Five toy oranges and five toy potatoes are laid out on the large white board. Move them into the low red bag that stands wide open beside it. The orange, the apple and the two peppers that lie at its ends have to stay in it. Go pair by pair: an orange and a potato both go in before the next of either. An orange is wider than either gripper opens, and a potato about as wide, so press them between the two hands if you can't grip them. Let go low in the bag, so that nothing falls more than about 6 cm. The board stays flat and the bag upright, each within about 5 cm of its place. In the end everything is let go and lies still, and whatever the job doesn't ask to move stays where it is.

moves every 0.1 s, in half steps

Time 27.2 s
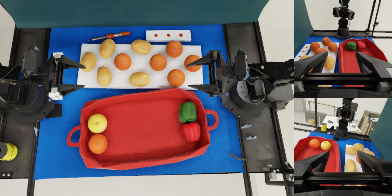C572 R539677330400504502501482598062 L456677328599514505506496400062

R492512516500506490500 L518498510500496507500
R482526534500512478500 L535496519500494514500
R469548571498526460492 L572490547498486528493
R461560600497536447492 L598486566496480538493
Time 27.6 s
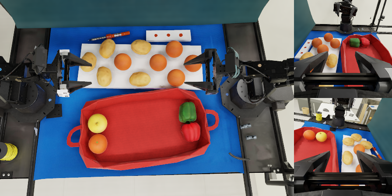C572 R537684336403522510506481598057 L464678332596527510512496401058

R473576622492542437490 L616500589493478546490
R486584631488544429494 L624510599491478549494
R506584627483538428491 L626528603483482549491
R520582620478534429493 L624536601480486547493
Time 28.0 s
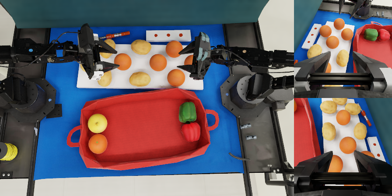C572 R536701357427562529521481596046 L484684349580557518524496403047

R530576602469526435490 L620548598474496542490
R534570586461518440493 L618556593468502536493
R534558567450506452492 L615562588460512526492
R532546553444498462495 L614564582459518518495
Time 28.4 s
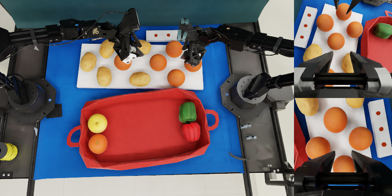C572 R543715371458590514522496597035 L504700364563578502523484404036

R525526546439492480500 L605562581455526506500
R518514541435488492500 L596558582453530495500
R512496539441490506500 L574544577460528485500
R510488538448492513500 L554530570466524479500
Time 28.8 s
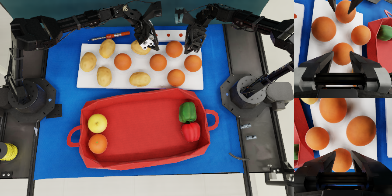C572 R547719377465591476516531594033 L519716378559575471507459409035

R506480531463496516500 L536508551476518479500
R505478525473498515500 L523494537484514482500
R502480516488498511500 L516474518493508486500
R498482511496500507500 L510460507498504489500
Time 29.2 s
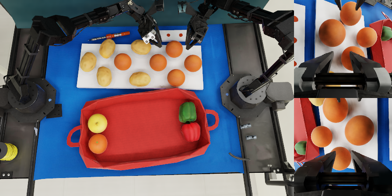C572 R549718380461584462512546588033 L522723384561568459499449414035

R497484505 L509452501502502489500
R497484505 L506452502504502491500
R497484505 L506452502504502491500
R497484505 L506452502504502491500
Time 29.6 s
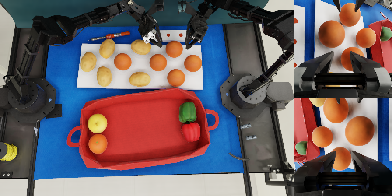C572 R548718380461583461512547588033 L522722384561567459498449414035

R498486503 L504458501503502492500
R499490504 L504462501504500493500
R501492503 L503468502503500495500
R500494500 L501482503
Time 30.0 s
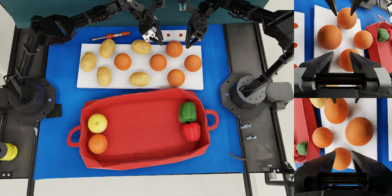C572 R548717381460583462512546588033 L523718384563566459496450413035

R500496500 L500492500
hold
hold
hold
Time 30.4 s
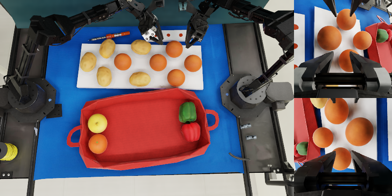C572 R548716381460583462512546588033 L523717384563566459496451413035

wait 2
R504522505504498501500 L504522501503500499500
R508546510507498500500 L509544501506500499500
R508580510 L509584501506500502500
R508606506502502497500 L507618497
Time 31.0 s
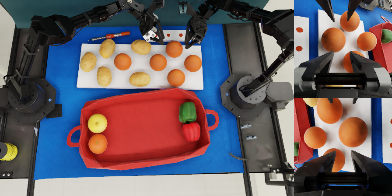C572 R548724383459584466510541591033 L525721386565566463495455411035

R508600498 L501626491498500506500
R506584495 L499610487496500507500
R506554492 L497576486496500507500
R507530490495500497500 L497554486496502507500
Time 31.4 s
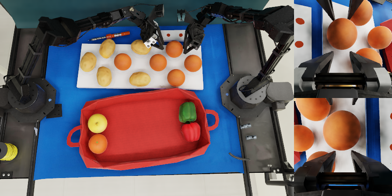C572 R549734384459585467511540591033 L525733387565567464496456410035

R505516489 L496540485497502505500
R505514489 L497538486497502505500
R505514489 L496534485497502505500
R505514489 L496534485496502507500
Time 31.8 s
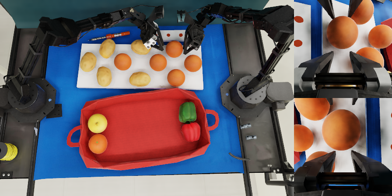C572 R549735384459585467511541591033 L525735386565567464496456410035

R490510493 L511528488497502505500
R475506498 L526518491
R471500500 L531502494
R470496501 L525492495
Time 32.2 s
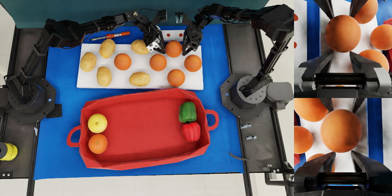C572 R548737383460585465512542590033 L527738384563568462496454411035

R479480503 L514466500
R481464499 L511438498
R482438498 L511410498
R484418499 L511382498503502495500
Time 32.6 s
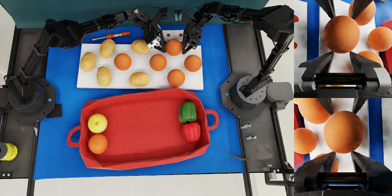C572 R547732383461585464513544589033 L527734384561569461498452412035

R488420504505498503500 L511378498506502492500
R489430502 L511390498506502492500
R488462504 L511446498506502492500
R488490504 L511498498506500492500
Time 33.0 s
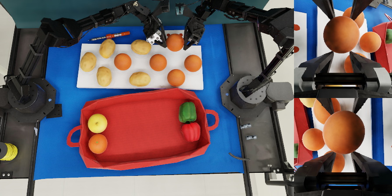C572 R547724383461585464512543589033 L528725385561569461497453412035

R488498504 L511506498504500493500
R487496501 L509498497
R488496499 L509492494
R487496498 L509492494
R488496497 L509492494
R488496499 L507492493
R489496498 L507494493
R489494498 L508494491
R489494498 L507494493
R489496498 L508492491
R489496498 L507494493
R489496498 L507494493
R489496498 L507494493
R489484498 L506480492
R489472498 L507464493
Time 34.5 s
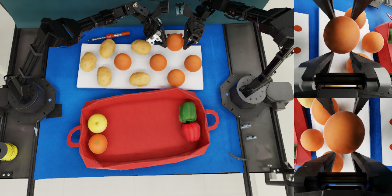C572 R547724384461585465513542590033 L528726385562568462497454411035

R489446495 L506432487
R488422492 L506404487
R485420451512504503500 L502400451514508493500
R481432410521508502500 L499410417523514491500
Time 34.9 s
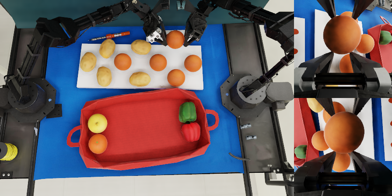C572 R546713380459586469516540590033 L527717381562569462496455411035

R482462374524510500500 L496442381527516492500
R480488358526510498500 L496468364529518493500
R480502356527510499500 L493480360529518493500
R480504358527510499500 L492480362529518493500
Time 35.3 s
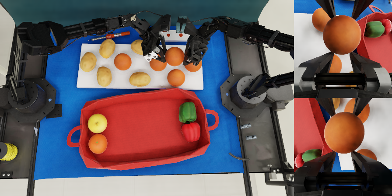C572 R543711356460591486525525593033 L525715360559574467485470406035

R481502361529512500500 L494478363529516493500
R483502365532512500500 L495476366529516493500
R481502371533510501500 L493474367530516491500
R481502376533508501500 L491476371527516492500
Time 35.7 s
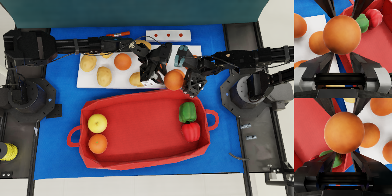C572 R542711333462592502535513593034 L524715339557577472475484404035

R481502386533506501500 L490478380527514492500
R477500395533508501500 L488482386526514494500
R476506407528504502500 L489498396519510496500
R476514414519502503500 L489510398511506498500
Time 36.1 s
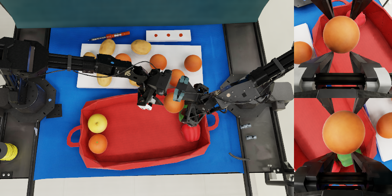C572 R540713308464592518539498592034 L523713315557579478467497405035

R477532434512500503500 L489532417507504497500
R477546448509502504500 L490548433
R479558474507502504500 L493562461
R478562493505500506500 L496576478
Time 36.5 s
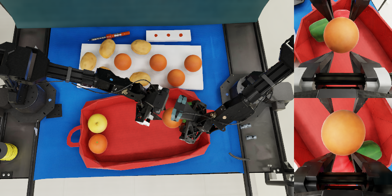C572 R539722297464591519539496592034 L522720304559578478466499406035

R483560508507500504500 L497580493
R487558515507502504500 L497576501
R488550518505502503500 L497562501
R488544518506500502500 L497558501
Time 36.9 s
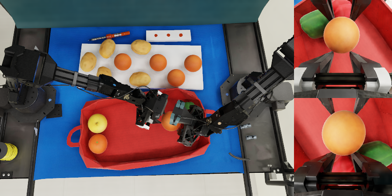C572 R539731296463591519540497592034 L522730303559578478466500406035

R488532518506500502500 L497546501
R488526521508500503500 L498538503
R495516518507502504500 L491526506
R502508516505502503500 L483518508
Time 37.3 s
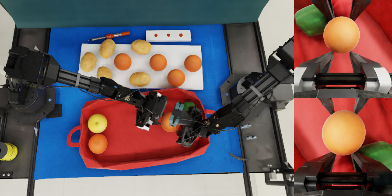C572 R539735296463591520540496591033 L521734303559578479466499406035

R509494511 L478504511
R517484507 L474486516
R513484506 L483480515
R504490508 L492486516
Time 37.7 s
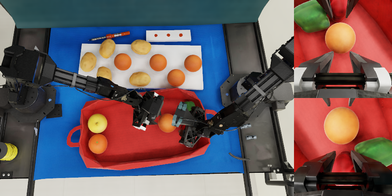C572 R541734296463591520541496591033 L518734303558578478466499406035

R499496512 L494496513
R498498511 L495498514
R497498508 L495496514
R498498506 L497498515
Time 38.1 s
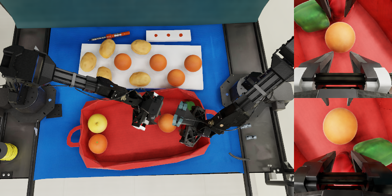C572 R541733296463590521540495591033 L518733303558579478465500406035

R499500504 L498498511
L499498512
L499500509
L501500506
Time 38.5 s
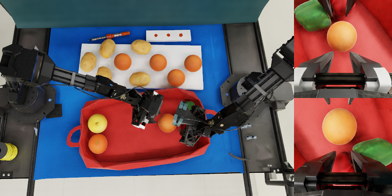C572 R541733297462590522540495591033 L517733305558579479466500406035

hold
hold
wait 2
R499480502 L501480498
R499460502 L501460498
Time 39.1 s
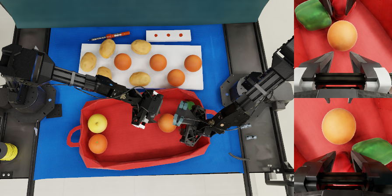C572 R542732297463590522540494591033 L517732305557579479466500406035

R493424510499498502500 L498424511500498500500
R487396520498496503500 L497394522
R470414569493492507500 L482410570497492501500
R459440610490488510500 L467438613495486504500
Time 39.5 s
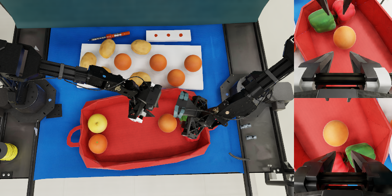C572 R539718305460590519534495594033 L514718311557579479468498405035

R451472643489488512500 L454476643493480507500
R454490650489488512500 L445496649492478509500
R453496647488488511500 L444502639490480510500
R452496646487488513500 L442506635490482510500
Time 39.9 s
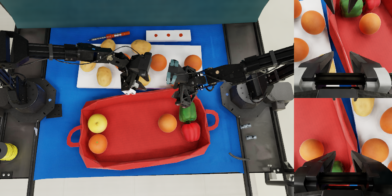C572 R531716331454588509522501598033 L505715337556581483481493402035

R450496648485490514500 L442506635489482509500
R446494647485492514500 L444504636489480509500
R440490648483492515500 L444506636488480511500
R439488647483492515500 L444504636489482509500
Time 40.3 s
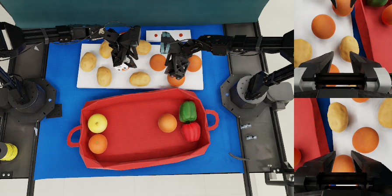C572 R524717356449586498511508599033 L494715361553584485494486401035

R441488644485492514500 L451504633490484508500
R444488639487490515500 L457506628490484508500
R452492617489490512500 L463516608492486509500
R460496601492492512500 L470518591493488507500
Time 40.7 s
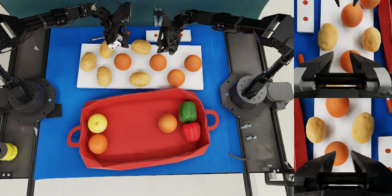C572 R516717379445583489503516599033 L485715382551585487505482402035

R468504568493494510500 L483526561495494504500
R474510545496496509500 L490532539495498504500
R481504524498498506500 L500528517
R485494512 L505518506
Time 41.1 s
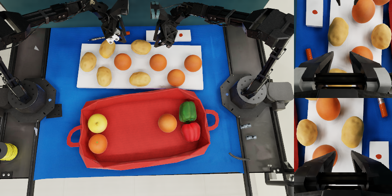C572 R514720386444581485500518598033 L483718389549586487508481402035

R487488508 L506512502
R488488507 L506510502
R489488505 L506510502
R491488506 L504506501
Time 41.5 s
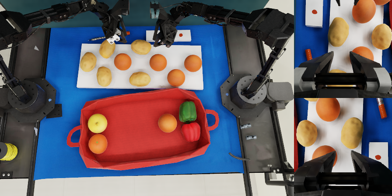C572 R513720386443581486500518598033 L483719389549586486507480402035

R492490504 L502504501
R493494503
R497498501
hold
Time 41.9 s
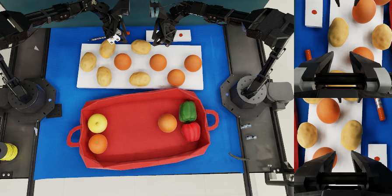C572 R512719386442580486500518598033 L483719389549586486507480402035

hold
hold
R499522504503500499500 L503524502504498501500
R500544510506500502500 L508546503507498500500
R500578510506500499500 L508578498507500500500
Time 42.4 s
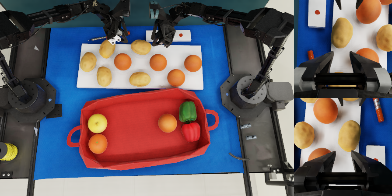C572 R511723388441580488499515599033 L484723391550586489508483402035

R505602503504502498500 L505600489
R507594500 L503596485
R508580496 L499580487
R507548493 L497548486
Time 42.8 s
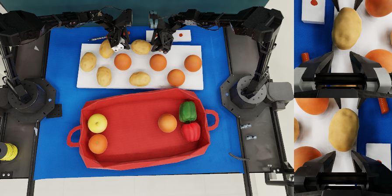C572 R511737389441580490500512599033 L485737391550586490508484402035

R507524493 L497524486
R507510493 L497510486
R507508493 L496508485
R507510493 L496508485
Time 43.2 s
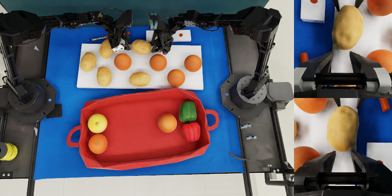C572 R511738389441580490500513599033 L485739391550586490508484402035

R507508493 L496508485
R492506494 L511506488
R477504494 L526502494
R471498497 L529500500
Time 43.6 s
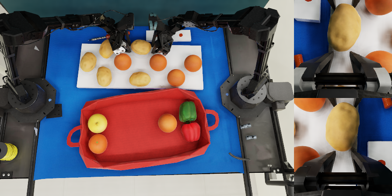C572 R511740389442581489501514599033 L487740389549586489508483402035

R467492495 L528492505
R476472496 L515470506
R487454498 L508450506
R488424499 L508422506
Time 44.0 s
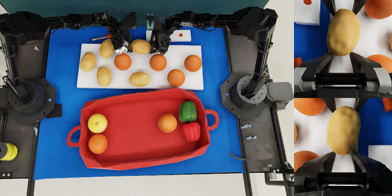C572 R509738388443582488502515599033 L488738389547587488508482402035

R490402500504498505500 L508398506506500495500
R490402500505496506500 L510400507506500495500
R489416502504498505500 L510412507506500495500
R490460500505498503500 L507456507506500495500
